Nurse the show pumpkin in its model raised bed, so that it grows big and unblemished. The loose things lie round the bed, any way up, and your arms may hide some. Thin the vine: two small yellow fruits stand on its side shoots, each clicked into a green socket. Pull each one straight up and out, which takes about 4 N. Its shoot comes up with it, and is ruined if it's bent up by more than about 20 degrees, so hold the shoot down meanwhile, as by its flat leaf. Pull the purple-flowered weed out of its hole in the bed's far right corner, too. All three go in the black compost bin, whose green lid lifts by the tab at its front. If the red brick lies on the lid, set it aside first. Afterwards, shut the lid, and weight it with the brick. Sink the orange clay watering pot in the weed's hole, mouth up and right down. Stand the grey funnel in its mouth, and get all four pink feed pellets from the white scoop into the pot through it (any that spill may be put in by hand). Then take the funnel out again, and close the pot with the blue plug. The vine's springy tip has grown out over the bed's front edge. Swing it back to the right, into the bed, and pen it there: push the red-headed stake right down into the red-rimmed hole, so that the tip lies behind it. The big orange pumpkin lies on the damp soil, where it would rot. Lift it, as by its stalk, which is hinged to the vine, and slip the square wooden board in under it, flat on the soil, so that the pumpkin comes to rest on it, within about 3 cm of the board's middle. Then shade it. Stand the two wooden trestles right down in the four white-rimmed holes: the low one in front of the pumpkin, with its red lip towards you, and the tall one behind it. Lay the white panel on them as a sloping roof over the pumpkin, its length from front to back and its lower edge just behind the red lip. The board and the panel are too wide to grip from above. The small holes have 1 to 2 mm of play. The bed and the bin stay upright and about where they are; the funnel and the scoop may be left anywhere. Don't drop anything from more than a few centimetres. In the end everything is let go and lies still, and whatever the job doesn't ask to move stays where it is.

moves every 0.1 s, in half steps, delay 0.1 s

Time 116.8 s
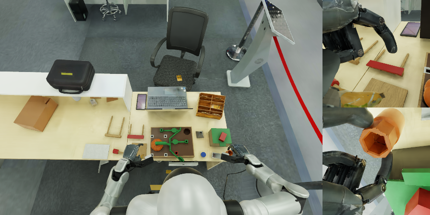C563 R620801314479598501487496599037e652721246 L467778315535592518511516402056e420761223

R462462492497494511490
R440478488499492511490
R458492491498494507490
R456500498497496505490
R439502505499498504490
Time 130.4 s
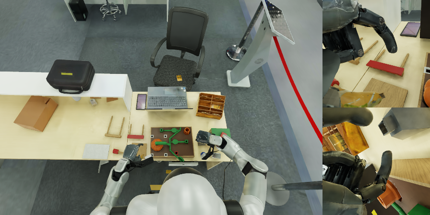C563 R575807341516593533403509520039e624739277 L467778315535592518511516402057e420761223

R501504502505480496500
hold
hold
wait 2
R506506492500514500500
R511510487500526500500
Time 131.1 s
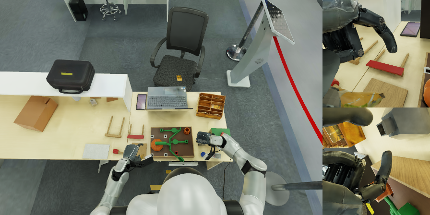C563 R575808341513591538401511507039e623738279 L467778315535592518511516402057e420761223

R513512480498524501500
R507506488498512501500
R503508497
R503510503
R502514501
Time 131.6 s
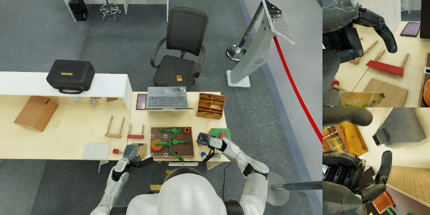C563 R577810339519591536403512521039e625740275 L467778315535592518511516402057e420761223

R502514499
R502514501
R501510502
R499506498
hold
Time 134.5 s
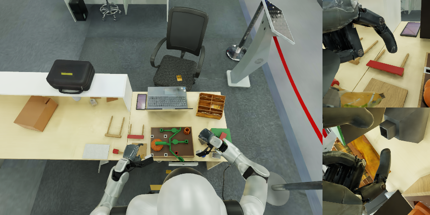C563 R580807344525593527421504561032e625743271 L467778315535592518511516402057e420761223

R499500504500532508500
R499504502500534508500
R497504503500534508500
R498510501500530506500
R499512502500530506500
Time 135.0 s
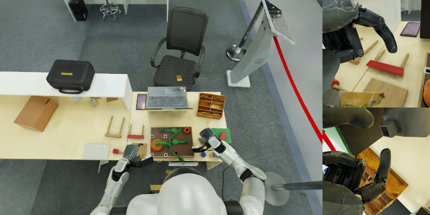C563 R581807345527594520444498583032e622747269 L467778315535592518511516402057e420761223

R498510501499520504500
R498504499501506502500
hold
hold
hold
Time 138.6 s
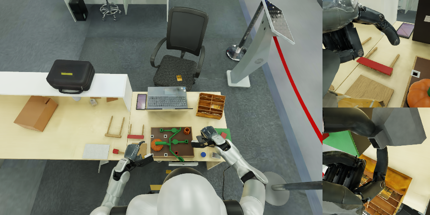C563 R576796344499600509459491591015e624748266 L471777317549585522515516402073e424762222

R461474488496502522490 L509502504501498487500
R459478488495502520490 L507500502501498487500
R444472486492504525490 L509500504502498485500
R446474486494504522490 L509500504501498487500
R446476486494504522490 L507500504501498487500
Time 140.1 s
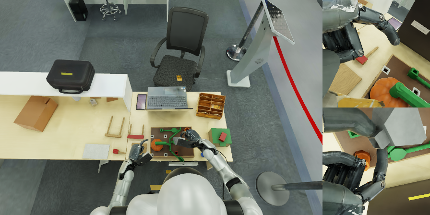C563 R532779333437578498478485596015e602761259 L479777320576558528526512404073e434764220

R439496484494504522490e441520475 L508500506503496487500
R439498484493504527490 L510500506502498485500
R436500487494504529490 L510502506501498483500
R446502486494502522490 L508500506503498487500
R455502488493502521490 L508500506501496489500
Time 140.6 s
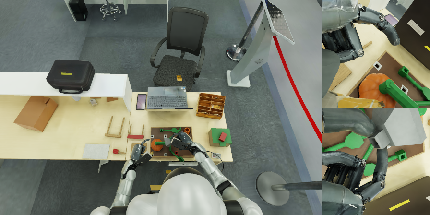C563 R516778330421561498486486598015e589765254 L481777321583547531530511405073e438764220

R456504491494504522490 L508500508501496487500
R460506492495504520490 L510500506503498487500
R471504492496502514490 L505500505502498491500e494500508
R476504494496500514490 L505502505500498492500e492500508
R478504496496502514490 L505504503500500494500
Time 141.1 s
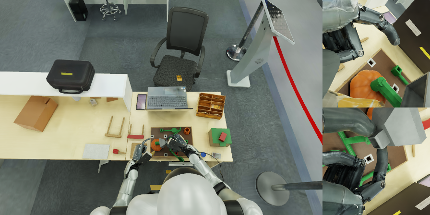C563 R507779328412547497491488599015e582766252 L483777322586538534533508406073e441764221

R483504499497502511490 L505502503503500495500
R485502498496502509490 L505500505503500495500
R487502499498502509490 L505500505501500496500
R487502497498500509490e499498504 L505500503501498496500
R489504497496500507490e502498506 L505500503500498494500
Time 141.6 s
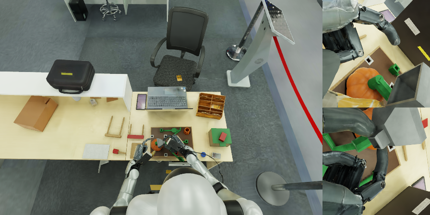C563 R503780328408538498494490599015e579766251 L484778322588534534534508406073e441764223

R489502497500500506490 L505500503e490500507
R493500498 Le487500506
R495498497
R496498499
hold
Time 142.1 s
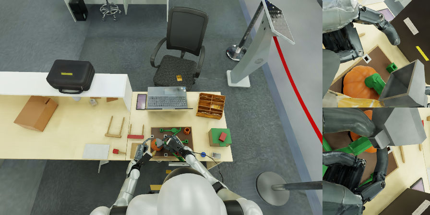C563 R502780328406535498494491599015e578766252 L485777323588532535534507406073e441764223

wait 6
L509502504
L519506507
L523504508501500498500
L521500507
L516500506
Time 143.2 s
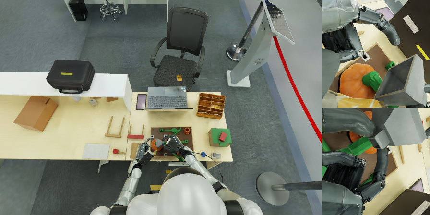C563 R502780328406535498494491599015e578766252 L488779324588531535535507407073e442764225

L514500504e493500512
L513500503e491500511
L509502504
L510502506502498499500
L509500504
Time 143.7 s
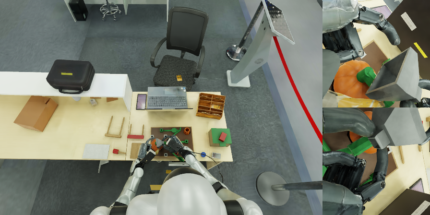C563 R502780328406535498494491599015e578766252 L490779325588531536535508407073e442765227

L508498500
L504498499e491500505
Le490500503
hold
L500500500498500501460
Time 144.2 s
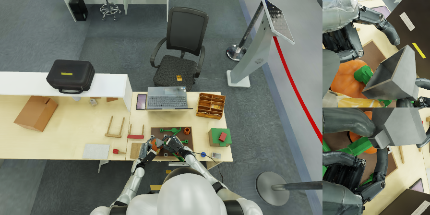C563 R502780328406535498494491599015e578766252 L492779326588530537536508407073e442765228

L500500500498500499460
L500498500501500498460
R499502496 L498500501500500500463
R499504496 L491500505498496501484
R499504496498500499490 L491498505
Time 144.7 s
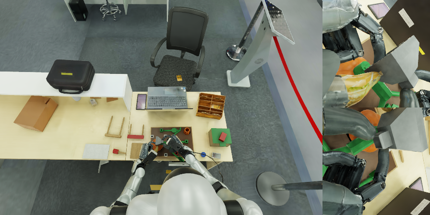C563 R502780328406535498495490599013e578766252 L493780325589530535534507406003e442765228

R501502496498500499491 L491500505
R501502498500500500491 L493498504
R499502498 L493498504
R499504496 L491500505
R501504498 L491500505
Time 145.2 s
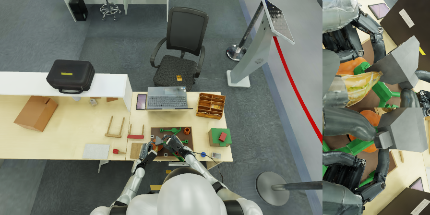C563 R502779328406535499495490599012e578766252 L493779325589530535534507406003e442765228

R501504498 L493500504
R501504498 L493500504
R499504498 L493500504
R499502498 L493500504
R501504498 L493498504
R501504498 L493498504
R501502498 L493500504
L493500504
L493498504
R499502498 L493498504
R499504498 L493500504
R501504498499498498540 L493500504
R501504498499498498540 L493498504
R499502498500500500540 L493498504
R502500499500502500534
R502502499500500500522
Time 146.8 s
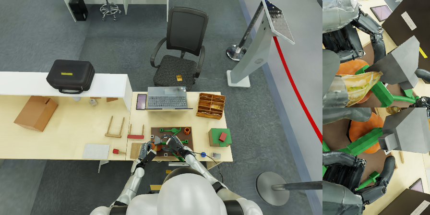C563 R501780328406535498494491599059e578766252 L491780326588531536536507407003e442765228

R501500502500500500509
hold
hold
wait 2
R525490514
R549480528
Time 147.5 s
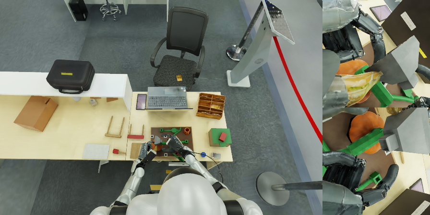C563 R502780328406535498494491599073e579766252 L491779326588531536536507407003e442765228

R552480531
R539478522495496497500 L503500497511514503500
R534474518490492494500 L505498496521526509500
R538462516490492494500 L503498497523526514500
R539458514488490493500 L507492494525526514500
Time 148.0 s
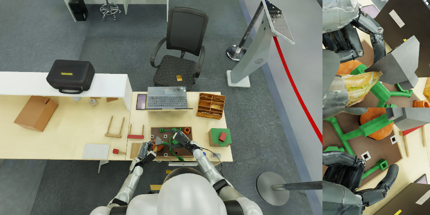C563 R513774333407537492490497599073e586765257 L493778325591530529524518405003e438764232

R541458512490490493500 L512492492525526514500e462492542
R541460512492492494500 L514494492523526516500e462490544
R538470508492492494500 L515494494524524520500
R535478507492492494500 L521494494524522520500
R532486503494494493500 L530498496524522520500
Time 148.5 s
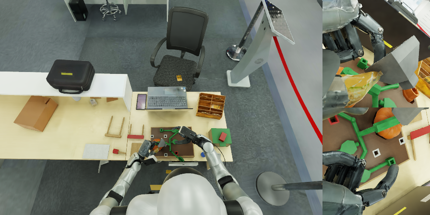C563 R522765335411541479481508598073e592762263 L498776322591539514498540408003e431763242

R532492503494494493500 L533502499525520522500e487486549
R530502502494494493500 L536506502525518524500e490482555
R530508504494494493500e536484517 L535510507526518526500
R532518502492492494500e540484516 L541514512526514526500
R534526501493492491500 L547516512525512524500
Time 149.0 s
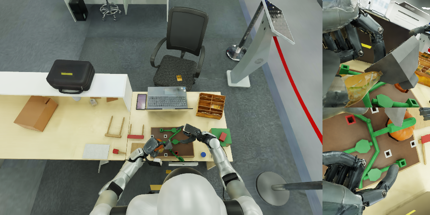C563 R530765335415544471475516596073e599759266 L507778321583555509471556422003e430759253

R531534498492492492500 L549520513526512526500e521478552
R528540496492492492500 L548524516526510526500e523476554
R524546495492492492500 L541524522526506528500
R517546495493492491500e522486513 L539524520524504527500
R510530497496496493500e520486511 L528512511515502517500
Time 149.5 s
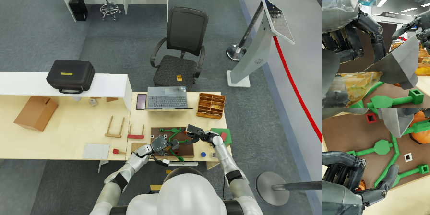C563 R537775334421547461470524592073e604757269 L518786324568571518451562439003e436755264

R508524498496496495500 L522510511513502515500
R503524497496496495500 L521518509516502519500
R503524495496496495500 L521514509515500517500
R501514498 L514506506508500508500
R497512497497496497500 L507506504507500509500
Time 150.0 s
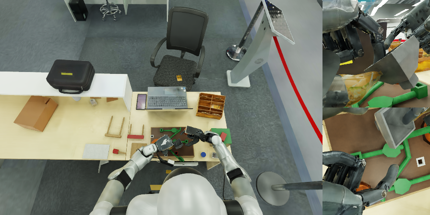C563 R538781333424550457468529590073e606755271 L523789327557578526441561447003e441752268

R495512495 L507508502507500510500
R495510495499496496500 L507506502507500509500
R495510495e507492509 L507504502507500509500
R495510495498498499500e507492509 L507504502507500509500
R499512496497498497500 L507504502508500506500
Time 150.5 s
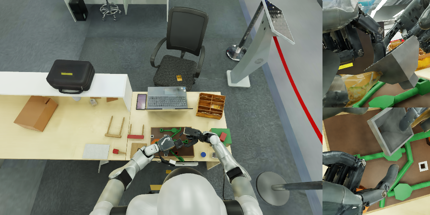C563 R537784332427551454466531589073e606754272 L524791328550581531436559450003e442752269

R497510497499498496500 L507504502506500507500
R497504497 L504504501
hold
hold
hold
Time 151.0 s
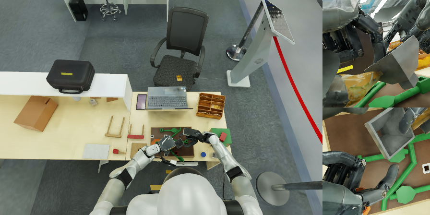C563 R537786332428552453466532588073e606754272 L525792328547581534434558452003e443751269

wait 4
R493506496
R485510492
R484512488
R487510489498498501500
R490508493
R490508494
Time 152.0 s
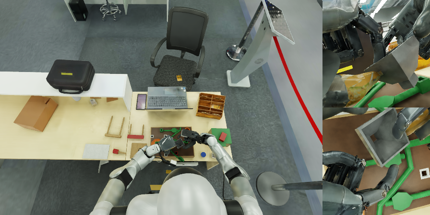C563 R534788330429552452465533588073e604755272 L525792328547581534434558452003e443751269

R490508494
R492508494
R495506495e505496503
R497504497e507496504
hold
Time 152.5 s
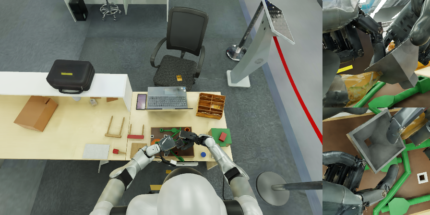C563 R531789328429551452465533588073e604755271 L525792328547581534434558452003e443751269

hold
hold
R502500499498500501460
R500500500498500501460
R500500500500500500460
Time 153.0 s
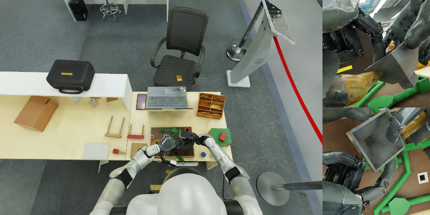C563 R532789328429551452465533588055e604755272 L525792328547581534434558452003e443751269

R501500502500500500460
R500500500499500498460
R500500500499500498460
hold
hold
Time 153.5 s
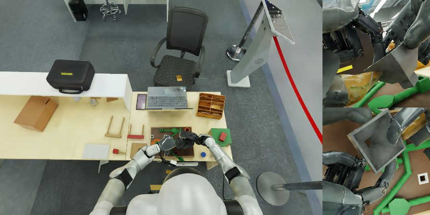C563 R532789328429551452465534587054e604755272 L525792328547582534434558452003e443751269

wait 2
L498500501500500500540
L500500500500500500540
L500500500500500500535
L500500500500500500517
L500500500500500500508
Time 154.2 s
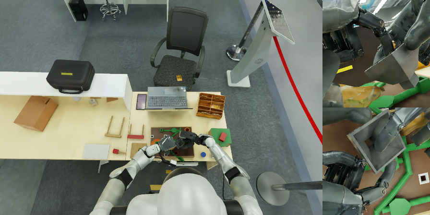C563 R532789328429551452465534587054e604755272 L525792328547581534434558452044e442751269

hold
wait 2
L483476507
L469450515
L462454521
R515494525506510507490 L457470518493492504500
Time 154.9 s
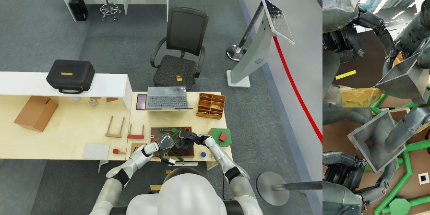C563 R532789328429551452465534587054e604755272 L522785330548581534434558453046e437751270

R532486549514520513490 L452476513483484507500
R536490548511520509490 L455480510485486506500
R533490545508518508490 L445494503487488506500
R535482550511518511490 L432504500485486506500
R538480556513520511490 L421508501483484507500
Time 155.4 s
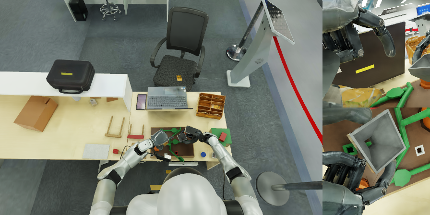C563 R538786339419548467475522594054e606754271 L511779332541587529438549439046e426750269

R524488535507512504490 L450506499489490505500
R521492531505512505490 L451510497491492505500
R528490540511516509490 L439512496488492503500
R532488547513518511490 L421516499487488506500
R521492530506512507490 L448514498491492505500
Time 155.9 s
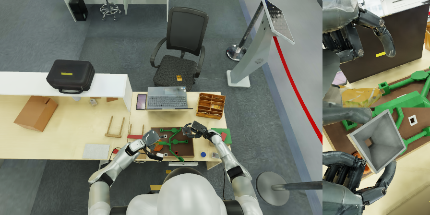C563 R545782350412544484488512599054e607753272 L496781333535591523443540428047e416749265

R514500519505510505490 L451514495491494505500
R512506520508512508490 L438516494488492503500
R514510521508514508490 L424520496489490505500
R510508512504510505490 L449516496491494505500
R505520505503506503490 L451514495491494505500
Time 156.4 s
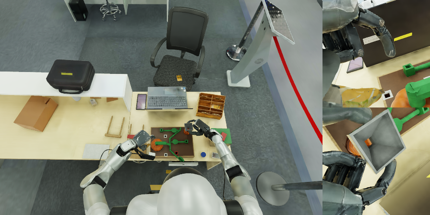C563 R549783356408539496498504600054e605754273 L481784332531594517447532421047e407747261

R504536505505508505490 L438516494490492503500
R503544503504510505490 L426522494489490505500
R500530500501506504490 L450518493493494504500
R499512498 L450518493493494504500
L438520492488492503500
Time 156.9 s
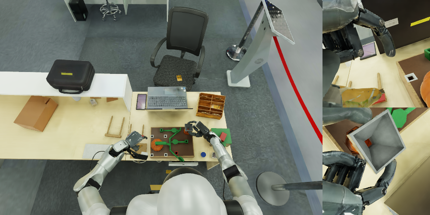C563 R549789357406535503504501600054e601755273 L468786331528595512451525417047e401745257

L424524494487490506500
L449518496493492504500
L448520494493492504500
L438524492488492503500
L424526494487490506500
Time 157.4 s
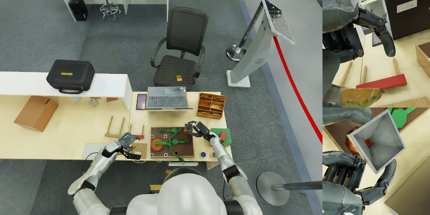C563 R549789357406535503504501600054e601755273 L454790330525597506456517412047e396742254

L451518495493494504500
L452520493493494504500
L440524492488490503500
L425528492487488506500
L452520493491494505500
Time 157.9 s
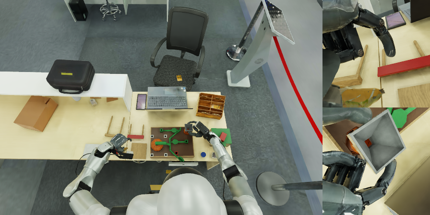C563 R549789357406535503504501600054e601755272 L439795330522598500463509408047e392740252

L452520493490492503500
L442526491488490503500
L429532491487488506500
L455520494491492505500
L457522495489490505500
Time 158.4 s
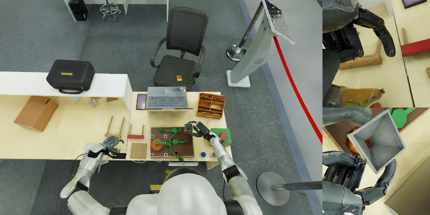C563 R549789357406535503504501600054e601755272 L426801328520598493469500405047e390738251

L451528495487488504500
L452528493487490504500
L465522493488492503500
L480516495494494502500
L488516495492494502500
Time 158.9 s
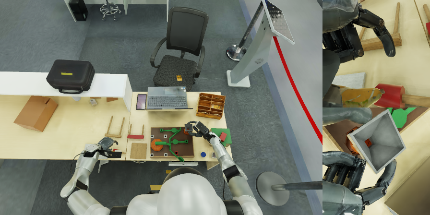C563 R549789357406535503504501600054e601755272 L414806327517597485478489403047e390738253

L490520494490494503500
L491520496490494503500
L493516496492494502500
L495514495494496502500
L495514495494496502500e498494509
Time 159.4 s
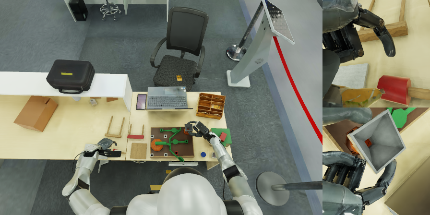C563 R549789357406535503504501600054e601755272 L411810326516597480484482403047e392738254

L495512495494496502500e498492509
L489508499497496503500
L489510499497496503500
L495508497
L501504498
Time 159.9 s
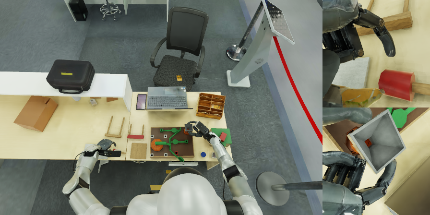C563 R549789357406535503504501600054e601755272 L410813325516596477487479403047e392738256

L501502498
L501502496
L501502496
L499504496
L499504496
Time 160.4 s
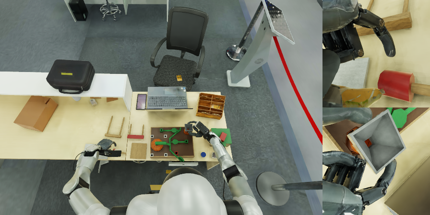C563 R549789357406535503504501600054e601755273 L410813325516596477487479403047e392738256

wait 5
R496506499501500504490
R489510497500500508490
R491516498
R496514501
R501512502
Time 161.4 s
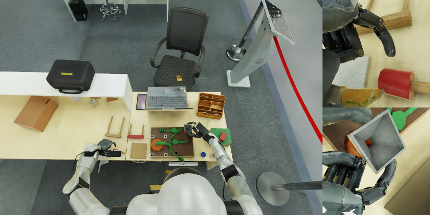C563 R548792356405532503504501600053e599755273 L410813325516596476487478403047e392738256

R498510501
R498510501
R498512501
R499512502
R498510501
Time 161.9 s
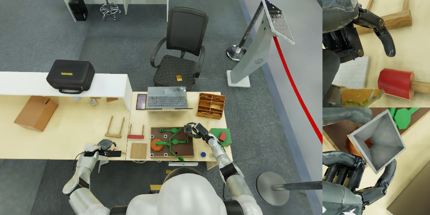C563 R548795357405531504504501600053e597754275 L410813325516596476487478403047e392738256

R498506499
R499506498
R499506498
R499506496
R499506496
R499506498
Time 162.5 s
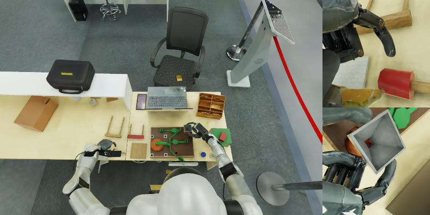C563 R548795357405531504504500600053e597754276 L410813325516596476487478403047e392738256

R499506498
R499506498
R499506498
R499506498
R499506498
R499506498
R499506498
R499506498499500498529
R499506498499500498529
